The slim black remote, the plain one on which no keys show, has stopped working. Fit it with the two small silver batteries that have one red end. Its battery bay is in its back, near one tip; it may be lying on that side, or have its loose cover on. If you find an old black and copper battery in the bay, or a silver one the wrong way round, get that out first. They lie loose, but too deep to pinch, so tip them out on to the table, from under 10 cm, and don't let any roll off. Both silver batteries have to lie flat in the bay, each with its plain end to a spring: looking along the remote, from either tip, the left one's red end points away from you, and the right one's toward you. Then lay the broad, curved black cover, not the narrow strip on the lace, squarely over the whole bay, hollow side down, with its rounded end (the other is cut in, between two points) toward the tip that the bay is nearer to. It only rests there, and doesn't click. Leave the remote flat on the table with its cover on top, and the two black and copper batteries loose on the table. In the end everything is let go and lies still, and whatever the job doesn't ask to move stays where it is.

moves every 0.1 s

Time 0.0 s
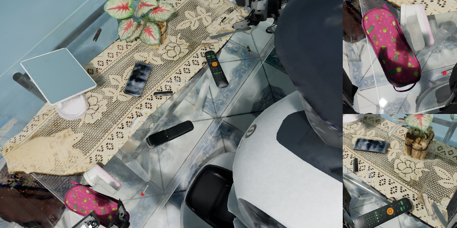C568 R548666413405527515515499599121e643678339 L447695250448558562575497566120e552681190

L504502507498505499500
L507505514497509499500
L512508525495516498500
L517511533493522497500
L517511536491524497500
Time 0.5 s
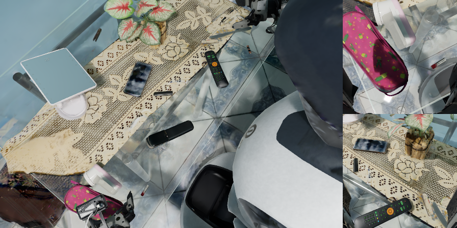C568 R548666413405527515515499599121e643678339 L453699261467566568589498545120e542680186

L517511536491524498500
L517510536492524499500e447488483
L517510535492524499500e443483484
L517512533491524500485
L517511535491525500485
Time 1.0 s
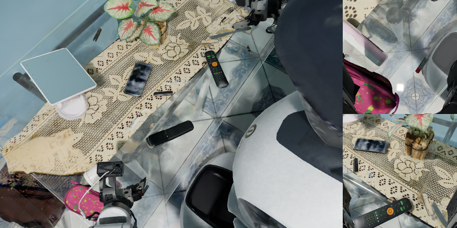C568 R548666413405527515515499599121e643678339 L463705278498577564600499504112e517675183

L517510536492525501478e445486514
L515509535492524502486e446483517
L516511533492525503482
L516510535493525503488
L516509536494524503490e463490539
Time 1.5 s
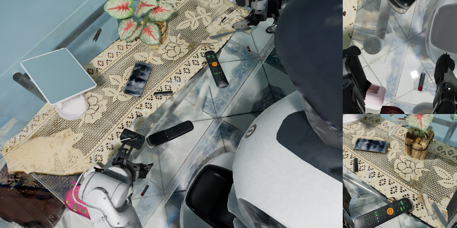C568 R548666413405527515515499599121e643678339 L472711295521585549592500460085e494671196

L516509536494524504495e464486540
L515511534494524505500
L516511535494525504500
L515510533495523504500e456454539
L510509528495521505500
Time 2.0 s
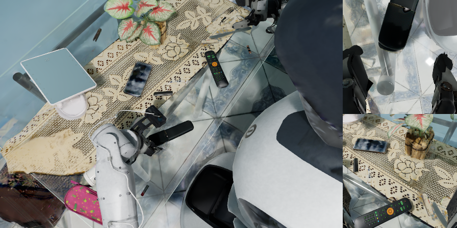C568 R548666413405527515515499599121e643678339 L482716313533589530567500426081e477659216

L503508516495515506500
L499506510496510505500
L500503505498505502500e491478514
L498500501
hold
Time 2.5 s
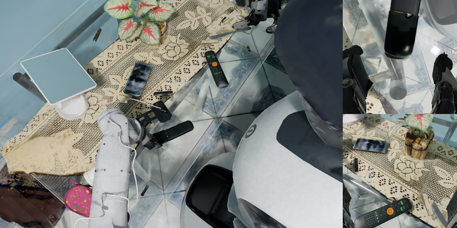C568 R548666413405527515515499599121e643678339 L482718317532592522558499418081e469644226

hold
hold
hold
L505512503501506500488
L508522505501511500488
L508525502499511501492e497479526
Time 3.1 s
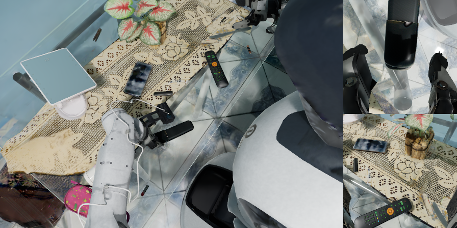C568 R548666413405527515515499599121e643678339 L485722318535591522552501414071e468641230

L502515500498506501500
L500512500499504501500
L501512501500504500500
L505513501499503499500e501494513
L503511500499503500500e500491513
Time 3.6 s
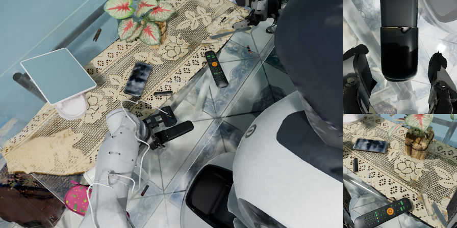C568 R548666413405527515515499599121e643678339 L486730319536592517544500410070e468638237

L500506500
L499505500
L500505501
L501507500e500489510
L502508499e500486512
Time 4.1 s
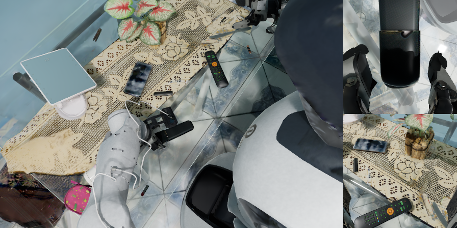C568 R548666413405527515515499599121e643678339 L487733319537591517543500410070e469635240

L497506498
L498504499
L500502501500500501477
L501501501500500500477e500494505
L502501500500501500485e500494505
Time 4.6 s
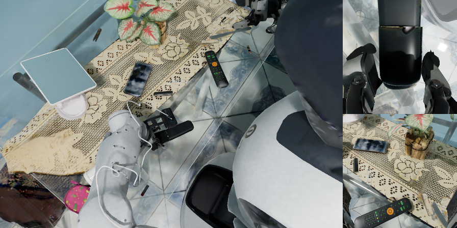C568 R548666413405527515515499599121e643678339 L486734319536592517543500410054e469633242

L500500499500501501494
L500500499500500500494
L501500500500500499494
L500500500500500500504
hold
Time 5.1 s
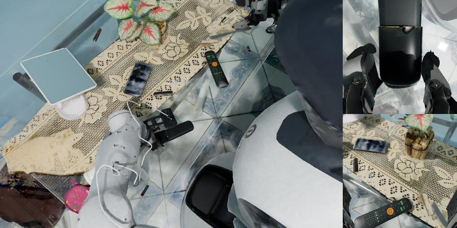C568 R548666413405527515515499599121e643678339 L486734319536592517543500410054e469632242

hold
hold
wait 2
R497503494500499498500 L500496499500499500500
R493506489500498497500 L499492497
R485515475499495493500 L493484491500495500500
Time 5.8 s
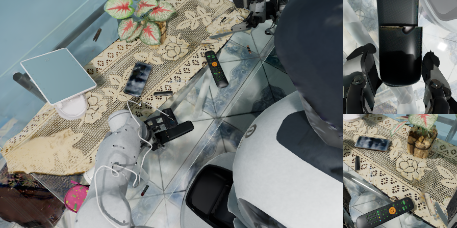C568 R546668409406530513513498599121e643678339 L486732318535592517544500410054e468630240

R479521463499493490500 L490478487501492499500e491474482
R475523456500492489500 L484483477501487499500e490475470
R475523455500492489500e508492504 L480491467501484500500
R474524454499491489500e507492509 L478499461501482499500
R474525453499491488500 L481501462501481498500
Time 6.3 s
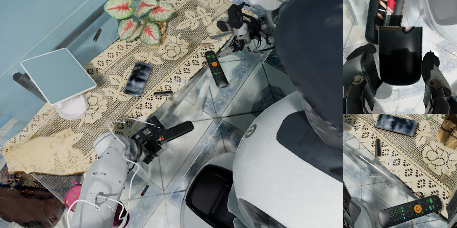C568 R535678391411546502501498600121e646675340 L479726307532591527564501423054e464623225

R474524454500491488489 L481507464500482499500
R474522454501491490489 L483511467501484499500
R474522454501491490482 L489514476501488499500
R474522453501491490488 L495516484500493499500
R474522454502490490482 L499513494
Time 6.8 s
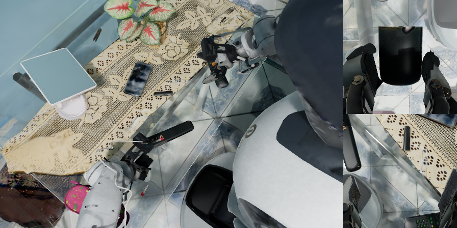C568 R521692366425565490486498599098e639675351 L472732293525590536581501441054e465624210

R474522453502490490488 L499512496e502511498
R474522454502491490485 L500508499e501509498
R473522454502491490490 L501505499
R470523450502490490494e447510520 L498502499
R467525446503489490500e439511514
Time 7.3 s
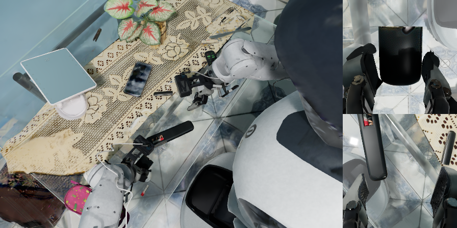C568 R508705343441579483471499596081e619680362 L471735293525590536581501441054e465627210

R469525448504488490500
R470522450503489490500
R478516464502493493500e454502501
R484510475501495496500e470495508
R493505491502498498500
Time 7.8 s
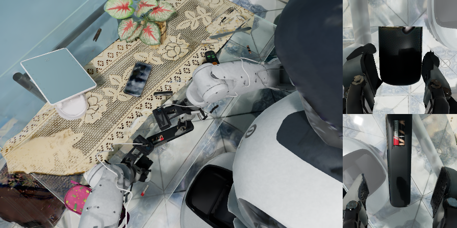C568 R498714325454586479458500591080e597683362 L471735293525590536581501441054e465627210

R497501497
hold
hold
hold
L500500500500500500515
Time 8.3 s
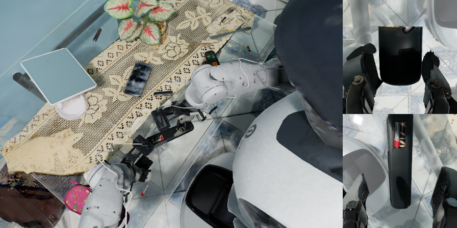C568 R497714324455587479458500591080e595683362 L471735293525590536581501441055e465627210

L500500500500500500515
L500500500500500500511
hold
hold
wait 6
R504515501501499497493 L500495499
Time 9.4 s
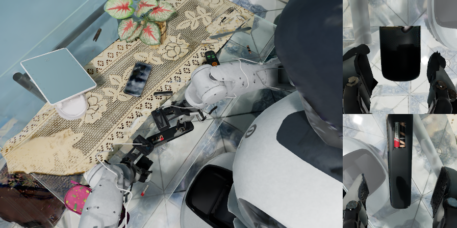C568 R497715324455587480458500591079e595683363 L471735293525590536581500441067e465626209

R507529502502499494493 L501491498
R507526501502500495495 L500491499
R506525500502500496492e499493510 L500481495500499500500
R506529500502500495492e497492512 L500470490
R506521503502499496495 L499477494
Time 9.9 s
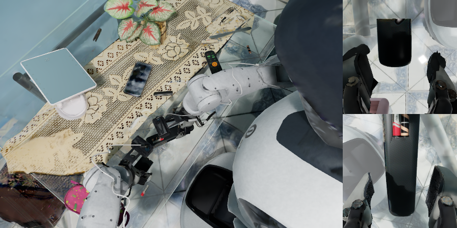C568 R500728325463591483458500591067e595682364 L472727289526590535582500442067e466623205

R502514501 L500482487499499501500
R501514501500500499500 L502481476498498501500
R503513501e498495507 L501485480e508495474
R501509499e497493509 L502494479499499501478e509500476
R500508501 L503499477499498501478
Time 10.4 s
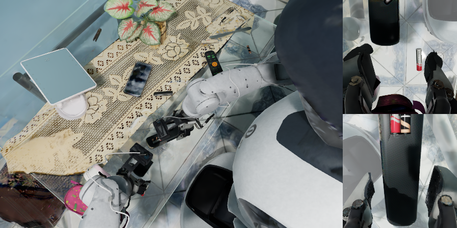C568 R501734325464592483458500591066e595680367 L472720280523591535583500444054e469619193

R500508501 L503501476499498500486
R500505501 L502501484
R501503500500500500467 L502502487499499500500
R501501499500499500467e497494507 L502504488
R501501499500499500479e496493508 L501505489
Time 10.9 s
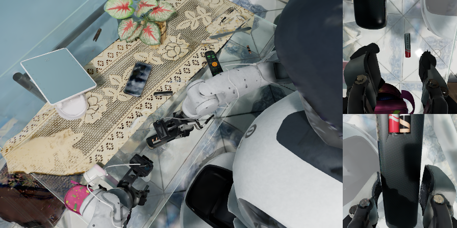C568 R501736325465592483457500591048e594679367 L472721272522592534584500446047e472619186

R500500501501500500486 L502504491499499500500
R500500501500500500486 L503503493
R500500500500500500486 L502503494
L501503494
Re497493508 L502503493
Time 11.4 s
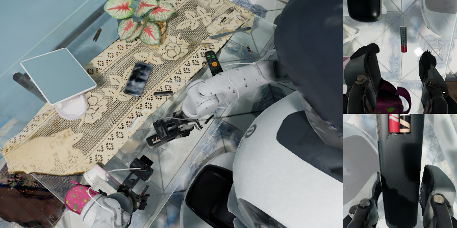C568 R501736325465592483458500591048e594679368 L472722269521592534585500447047e473619184

Re496493508 L503503493500499500500
L503502496
L502501499
hold
hold
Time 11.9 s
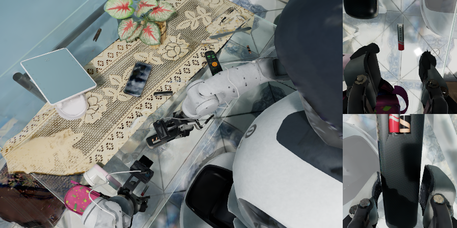C568 R501736325464592484457500590048e593677370 L473723267521592534585500447047e474619183

hold
hold
hold
hold
R501488500498502500490 L503513503499500500482
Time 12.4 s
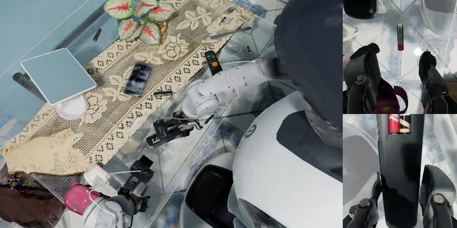C568 R501735325465592483458501591048e594677370 L473724268520592534585500448044e474620184

R502475500496503499490 L505525506499499500483
R500477502492507499490 L505526504499499500486
R500485504489511500490 L503521502500499500495
R503493504487513499490 L501516501
R504494503486514498490e515496505 L500514499
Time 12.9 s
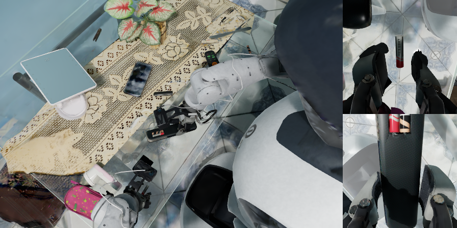C568 R503728326464589472474519595048e598676372 L474734270520592534586500449027e471624189

R504495504486514498490e515496505 L499508499499500500489
R503494505487513498490 L500503499499500500489
R503494504486513498490 L499500500500500500484
R503494504486513497490 L499500500500500500490
R503494505486513496490 L499500500500500500495
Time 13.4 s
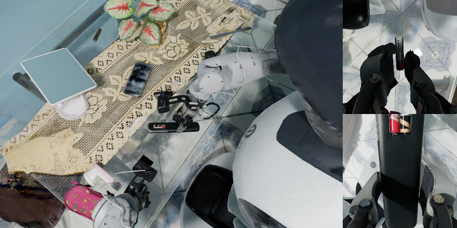C568 R505725327460582459498543590048e605675372 L475735270520592534586500449009e471624190

R502492505486513496490
R502492506486512495490
R502491506486512494490
R501490506487512492490
R501489505487511492490
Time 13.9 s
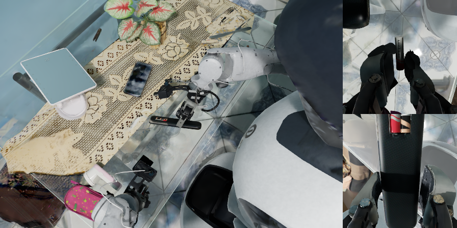C568 R506720329459575449523563574048e609676370 L474735270520592534586500449009e471624190

R500488505486510492490
R500488505486510492490
R499488506486510492490
R500488505486510492490
R500488506486511491490
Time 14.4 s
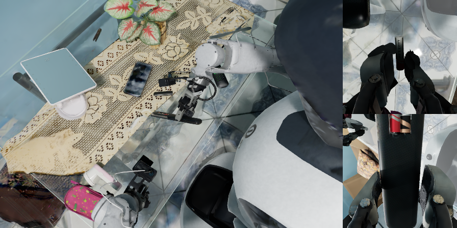C568 R506714332460567438545574550048e609677369 L474735270520592534586500449009e471624190

R500489505486510491490
R499490506486510491490
R499490507486510491490e501498503
R499491508486510491490e500496505
R499493510488510490490
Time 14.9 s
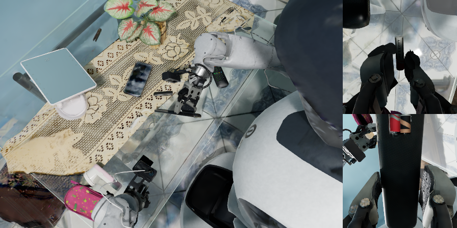C568 R506709335459557429565573521048e609678369 L474735270520592534586500449009e471624190

R497494510488509489490
R496493510487509490490
R496493510486509490490
R497494511487509489490e498496505
R496495511487509489490e501481521
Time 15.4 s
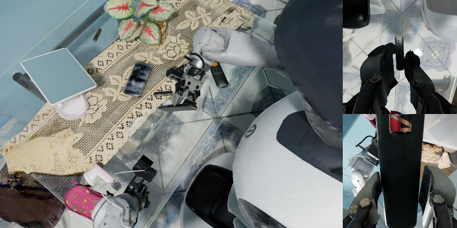C568 R505706339458547423580559492048e608677370 L474735270520592534586500449009e471624190

R497496512488509489490
R499499513489508488490
R499498512488508488490
R498498512489508489490
R499498511489507490490
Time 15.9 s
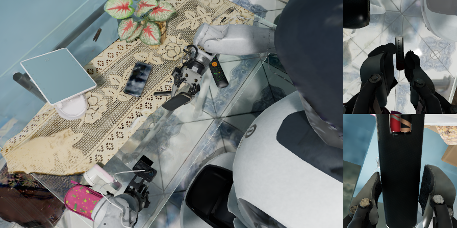C568 R504704345454538420587538468048e609665381 L474735270520592534586500449009e471624190

R499497510489507493490
R499498510489507494490
R500497508488506496490e501493505
R501498508489505498490
R501498508490504501490
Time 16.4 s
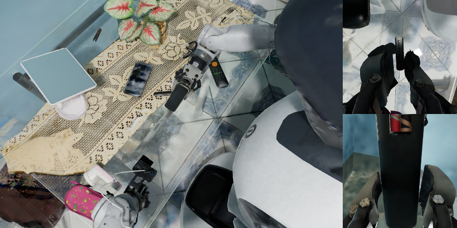C568 R504702349448525418585523453048e609662383 L474735270520592534586500449009e471624190

R501497507489504502490
R501500503494503501490e499493505
R501499502494503502490e499492506
R502498504492503504490
R501499504494502503490
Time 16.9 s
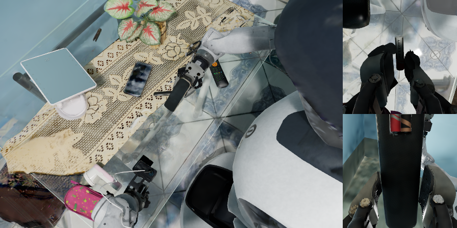C568 R504701351443511419581520445048e609661384 L474735270520592534586500449009e471624190

R501500503494502502490
R501497504491503504490
R501499503493503503490e497497502
Re498494504
hold
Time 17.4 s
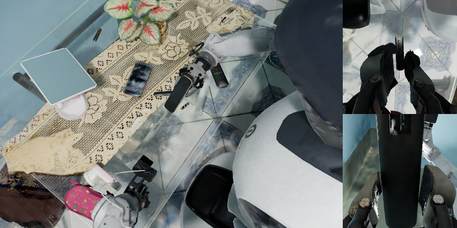C568 R505701353440502420579517441048e608661384 L474735270520592534586500449009e471624190

R499498500
R499498500
hold
hold
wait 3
R501497498503498501490
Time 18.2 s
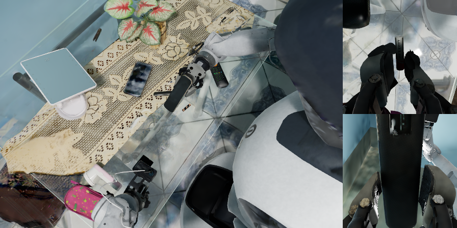C568 R505700352440502420579518441048e608661384 L474735270520592534586500449009e471624190

R501493496506497503490
R501494493512495506490
R501498489517492509490
R501502487520491511490
R502505486520490511490
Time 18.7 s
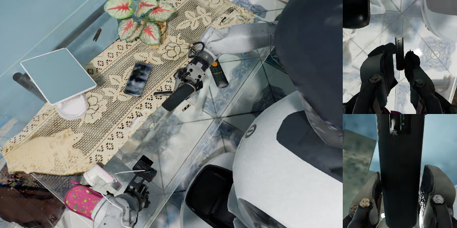C568 R506700347449516415581543459048e608658386 L474735270520592534586500449009e471624190

R503508486521490511490
R502508486521490511490
R502508486521490511490
R502507486521490511490
R502507486521490511490
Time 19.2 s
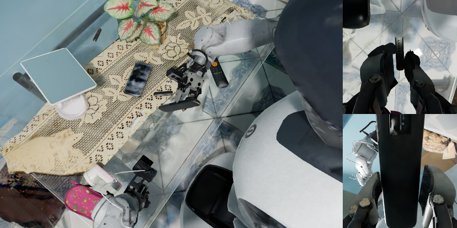C568 R507704340458537417575566492048e607655387 L474735270520592534586500449009e471624190

R502507486520490511490
R501508487519489512490
R501509488519488512490
R501510490518487512490
R500509491517486513490
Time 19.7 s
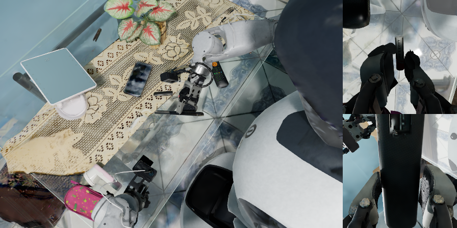C568 R508710334465558427554576535048e605653389 L474735270520592534586500449009e471624190

R499511494516485513490
R499511495514484513490
R499512496513483512490
R499513497513483512490
R498513498513483513490
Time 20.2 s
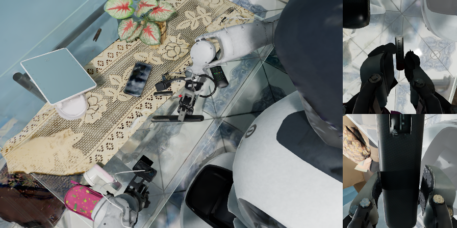C568 R508716332471569433520572566048e600653389 L474735270520592534586500449009e471624190

R499513498513483513490e493506497
R498513498513482513490e493507497
R498512497513482513490
R497512498513482511490
R495510498512482511490
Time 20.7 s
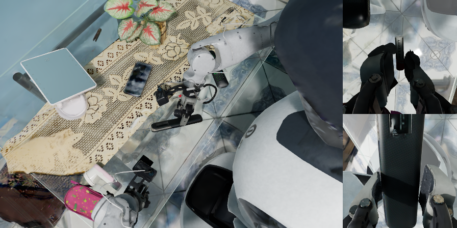C568 R507723331476578442480554582048e595655388 L474735270520592534586500449009e471624190

R491508499512481510490
R489508500512480508490
R488505500511481507490
R488504501509483506490
R488504501508484506490e482505494
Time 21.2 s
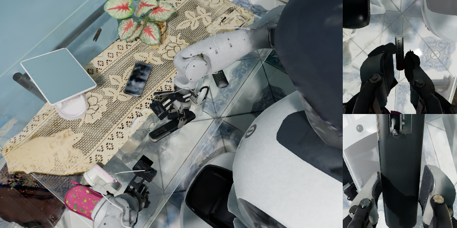C568 R503726331483585451445534577048e585655386 L474735270520592534586500449009e471624190

R488504501508484506490e483505493
R488503500507484506490
R488503501507484506490
R488504501507484507490
R488504501507484507490
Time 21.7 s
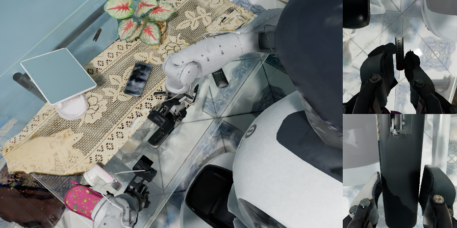C568 R497728331487590458421517560048e578656383 L474735270520592534586500449009e471624190

R489504500506484507490
R488504500505484507490
R489505500504485506490
R490505500504487506490
R493508500503490505490
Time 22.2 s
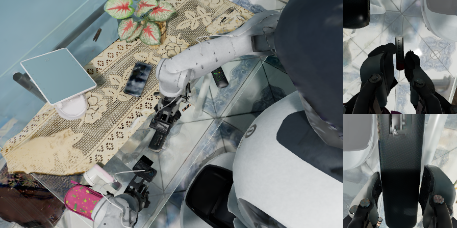C568 R492731332487592463407502537048e572656381 L474735270520592534586500449009e471624190

R495510500502493503490
R498511500501497501490
R499510499
R500507499
R501505499e497494502
